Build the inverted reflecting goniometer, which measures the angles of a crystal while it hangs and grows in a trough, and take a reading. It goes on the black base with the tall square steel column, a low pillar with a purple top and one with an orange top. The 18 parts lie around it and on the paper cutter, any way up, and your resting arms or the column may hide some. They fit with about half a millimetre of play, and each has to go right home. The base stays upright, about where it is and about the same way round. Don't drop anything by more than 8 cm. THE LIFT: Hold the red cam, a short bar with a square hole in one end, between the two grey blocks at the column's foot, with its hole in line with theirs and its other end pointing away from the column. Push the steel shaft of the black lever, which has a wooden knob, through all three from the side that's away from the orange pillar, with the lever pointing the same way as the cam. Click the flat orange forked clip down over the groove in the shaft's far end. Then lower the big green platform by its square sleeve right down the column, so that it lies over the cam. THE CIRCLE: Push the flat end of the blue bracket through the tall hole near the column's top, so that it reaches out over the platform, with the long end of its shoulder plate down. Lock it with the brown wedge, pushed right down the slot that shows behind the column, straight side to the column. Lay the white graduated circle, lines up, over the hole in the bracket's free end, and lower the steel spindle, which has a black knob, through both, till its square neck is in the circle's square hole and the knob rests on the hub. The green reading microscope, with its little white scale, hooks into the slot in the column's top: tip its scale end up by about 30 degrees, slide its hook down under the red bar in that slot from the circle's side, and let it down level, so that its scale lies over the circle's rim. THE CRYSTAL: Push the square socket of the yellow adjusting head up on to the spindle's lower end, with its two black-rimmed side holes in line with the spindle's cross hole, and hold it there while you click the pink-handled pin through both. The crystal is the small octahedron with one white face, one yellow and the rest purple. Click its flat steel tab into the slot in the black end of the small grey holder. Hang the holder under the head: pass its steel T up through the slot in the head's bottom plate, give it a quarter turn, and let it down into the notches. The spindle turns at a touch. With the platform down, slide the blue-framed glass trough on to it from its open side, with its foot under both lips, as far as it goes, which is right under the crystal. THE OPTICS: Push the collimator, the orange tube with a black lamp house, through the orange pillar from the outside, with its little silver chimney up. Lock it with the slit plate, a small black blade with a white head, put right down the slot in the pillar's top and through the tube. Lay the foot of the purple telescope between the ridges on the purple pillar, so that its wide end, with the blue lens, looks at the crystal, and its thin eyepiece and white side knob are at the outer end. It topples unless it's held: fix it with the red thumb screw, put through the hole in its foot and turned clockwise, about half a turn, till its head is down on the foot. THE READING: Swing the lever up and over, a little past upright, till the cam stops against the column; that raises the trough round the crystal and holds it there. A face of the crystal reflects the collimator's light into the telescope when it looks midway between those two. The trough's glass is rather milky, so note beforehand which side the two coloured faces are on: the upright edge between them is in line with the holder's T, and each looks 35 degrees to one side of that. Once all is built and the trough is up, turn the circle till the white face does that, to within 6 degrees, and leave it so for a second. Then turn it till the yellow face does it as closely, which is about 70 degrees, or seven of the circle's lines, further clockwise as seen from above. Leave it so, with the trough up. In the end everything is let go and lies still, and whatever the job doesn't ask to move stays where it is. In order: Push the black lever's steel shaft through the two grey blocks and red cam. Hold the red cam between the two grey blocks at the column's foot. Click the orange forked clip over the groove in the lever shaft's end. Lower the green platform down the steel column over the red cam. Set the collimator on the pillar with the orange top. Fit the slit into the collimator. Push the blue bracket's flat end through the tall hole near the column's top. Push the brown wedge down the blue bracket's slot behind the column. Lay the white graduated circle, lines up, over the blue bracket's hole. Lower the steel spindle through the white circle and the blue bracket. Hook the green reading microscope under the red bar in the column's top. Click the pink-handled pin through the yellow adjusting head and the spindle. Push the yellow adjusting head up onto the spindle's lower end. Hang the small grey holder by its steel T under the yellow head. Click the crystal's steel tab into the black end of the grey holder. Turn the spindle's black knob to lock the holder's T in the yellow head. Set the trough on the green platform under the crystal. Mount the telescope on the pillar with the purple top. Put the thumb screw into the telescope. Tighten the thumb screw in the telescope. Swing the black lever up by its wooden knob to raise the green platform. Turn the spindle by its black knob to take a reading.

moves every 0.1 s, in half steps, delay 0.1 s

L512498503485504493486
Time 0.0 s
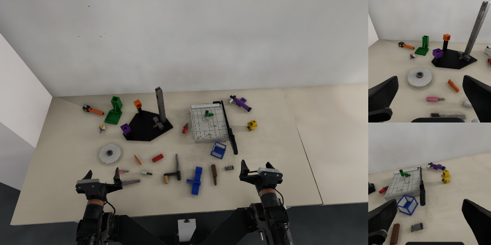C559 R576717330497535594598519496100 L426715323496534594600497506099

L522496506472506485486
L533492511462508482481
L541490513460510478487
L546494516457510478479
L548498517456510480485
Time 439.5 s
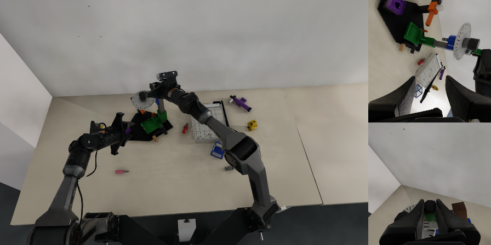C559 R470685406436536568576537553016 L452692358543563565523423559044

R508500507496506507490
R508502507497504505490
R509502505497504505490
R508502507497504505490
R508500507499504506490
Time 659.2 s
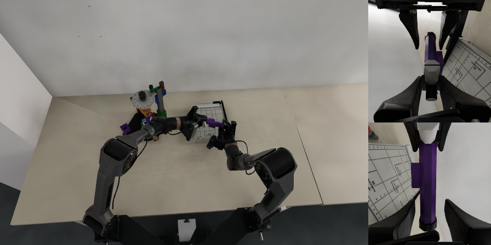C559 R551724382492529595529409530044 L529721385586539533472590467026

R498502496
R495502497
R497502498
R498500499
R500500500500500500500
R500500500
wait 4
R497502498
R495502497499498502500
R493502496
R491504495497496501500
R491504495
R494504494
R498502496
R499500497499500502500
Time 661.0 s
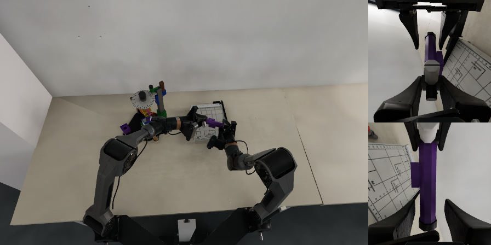C559 R551724382491529595529409531044 L529721385586539533472590467026

R501500498
R502498501502502501500
hold
hold
hold
hold
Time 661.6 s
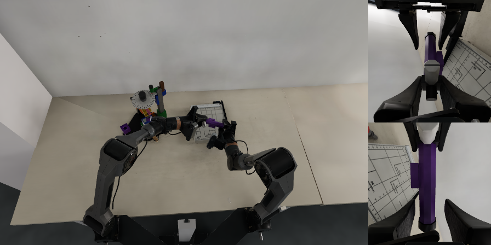C559 R551724382491529595529409530044 L529721385586539533472590467026

hold
R498504496497498501500
R494506491495496501500
R494506491495496501500
R494506491495498501500
R494502494
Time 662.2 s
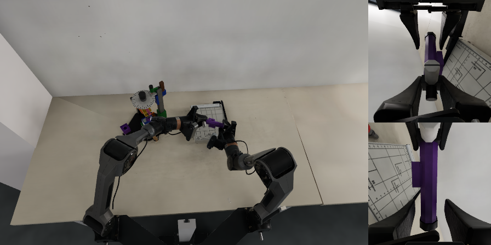C559 R551725382492530595529409531044 L529721385586539533472590467026

R496502495
R498500496
R498498496
R498498496
R498500496
R498498496
R498498496
R498498496
R498498496
R498498496
R498498496
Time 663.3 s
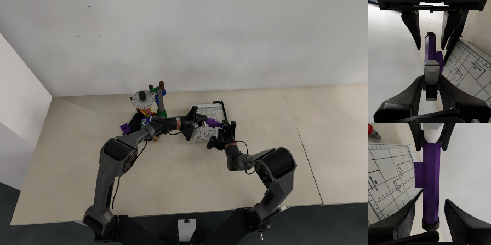C559 R551725382491531595529410532044 L529721385586539533472590467026

hold
R499500497499498502460
R499500497499498502460
R501500498499500502471
R499500497500500500480
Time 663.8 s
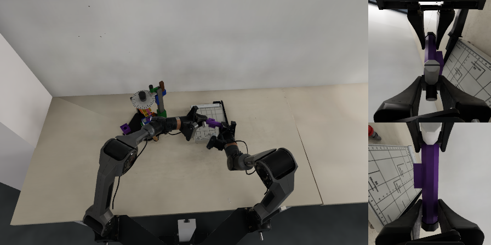C559 R550725382491531595529410532022 L529721385586539533472590467026

R498500496500498500480
R501500498500500500480
L502498501500500500514
L500498500500500500511
L489494495500498500508
L477496491
L472498488
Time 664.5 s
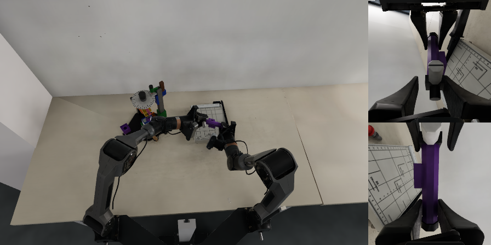C559 R550725382491532594529410533022 L529719384586538533472591468036

L479500492
L480502495
L481504493
L479502492
L479502492
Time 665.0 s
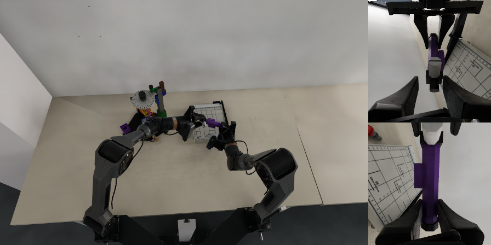C559 R550725381491531595529410533022 L525717383586538533472591468036

L481504493
L483508494
L487514494
L491516495
L494518494
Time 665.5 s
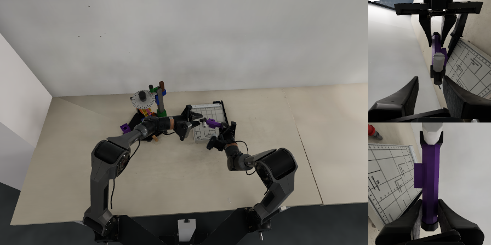C559 R551725381491532594529410533022 L523715382587537534474591469036

L496518495
L496518495
L496518495
L496518495
L496518495
L496514495
L497510498
L498506499
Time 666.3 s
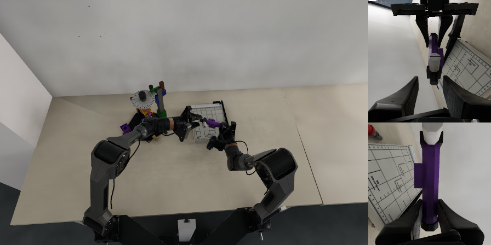C559 R551725381491532594529410533022 L522717381586538533473591468036

L499504502
L499504502
L499504502
L499504502
L499504502
L499504502
L499504502
hold
L499504502
hold
L483498501506500506500
L468492502512498512500
L467488513523494521500
L474484524531492526500
L479488531534492528500
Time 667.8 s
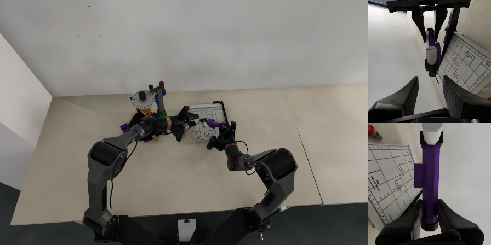C559 R551725381491532594529410533022 L517716384582542539465591476036

L481490531535492531500
L486496527534494532500
L490502524533496534500
L491516518529498537500
L492530514528500538500
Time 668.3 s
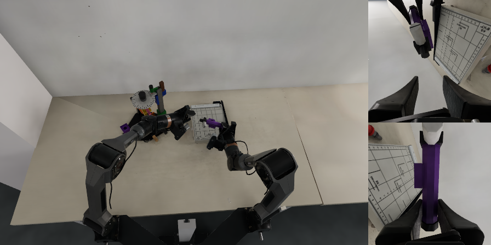C559 R551725381491531595529410533022 L513718390570550552446584492036

L491546506524502541500
L492560502521504543500
L489576498513504543500
L487584494512504545500
L485584491511506547500
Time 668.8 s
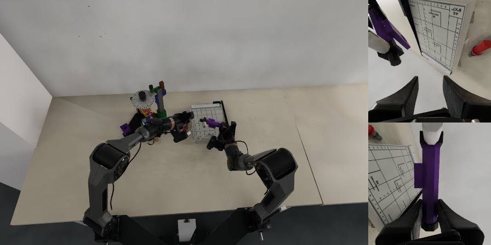C559 R551725381491531595529410533022 L510727391556559558425566505036

L484580488513508548500
L482574487511508547500
L481570486511510547500
L486550489508508533500
L485544491506506529500
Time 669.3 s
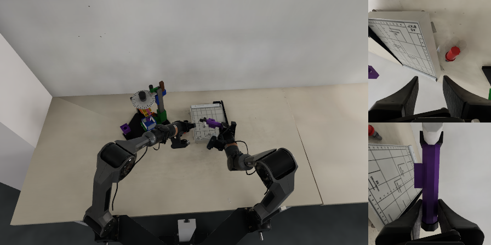C559 R551725381491531595529410533022 L506740389541569560410541515036

L485542491506508529500
L486542489505508531500
L490534489503506525500
L492530490502504520500
L492526490501504517500
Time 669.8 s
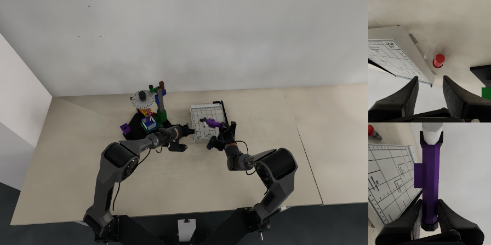C559 R551725381491531595529410533022 L504745388533572561406526520036

L492526490501504517500
L490526489502504520500
L490528489502504520500
L490528489500504519500
L492524490499502513500
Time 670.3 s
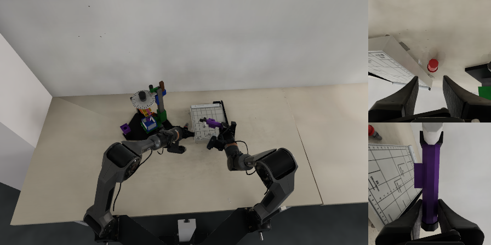C559 R551725381491531595529410533022 L502748387527573562404516523036

L495518492499502509500
L498512492
L500512493
L500510493
L500510493
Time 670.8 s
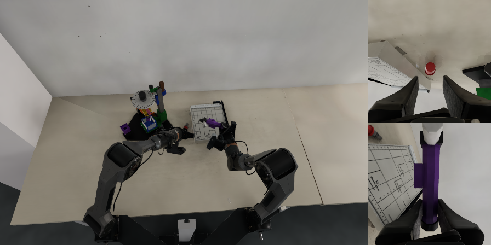C559 R551725381491531595529410533022 L501749387526574562404514523036

L500510493
L500510493
L500510493
L500510493
L500510496
L499506497
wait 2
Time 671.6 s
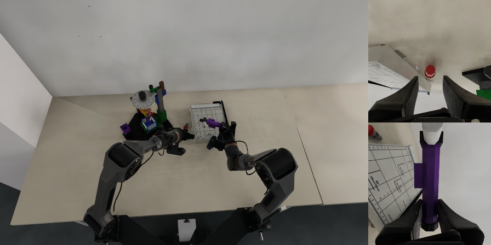C559 R551725381491531595529410533022 L501750386525575561404513524036

hold
L503508507504502509500
L506516513508504517500
L510520518512506523500
L513516522514506523500
L510506518511506516500
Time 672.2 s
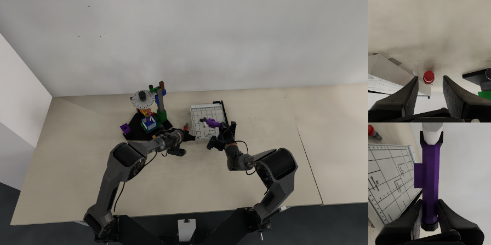C559 R551725381491531595529410533022 L502753387520575563403504526036

L507504519506504509500
L506504520
L506506520
L505506519
L502506520
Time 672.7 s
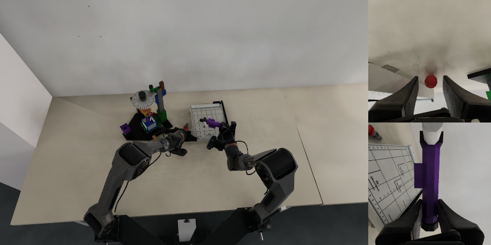C559 R551725381491531595529410533022 L504756390517574565404496529036

L502506520
L500504519
L501500514
L498496511
L498494511
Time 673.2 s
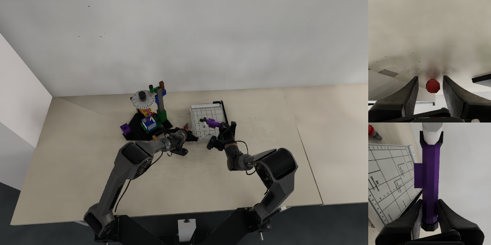C559 R551725381491531595529410533022 L505758391517574565404496529036

L498494511
L498492511
L498492511
L498494511
L498494511
L498494511
L498494511
L498492511
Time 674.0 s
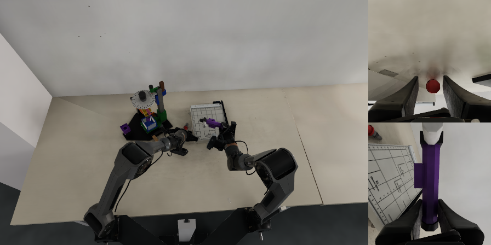C559 R551725381491531595529410533022 L505758391517574565404496529036

L498494508
L499496506
L500496504
L500496504
L500496504
L500496504
L500496504
L500496504
L500496504
L500496504
L500496504
L500494507
L500494507502498497500
L500494507
L500494507
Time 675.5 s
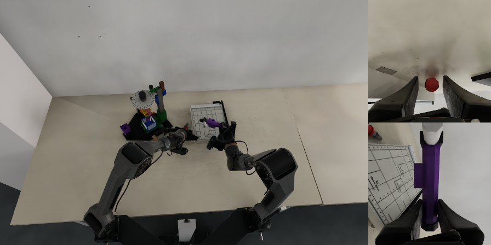C559 R551725381491531595529410533022 L505757392517573566404497528036

L500496504
L500496504
L500498504
L499498502
hold
L500500500
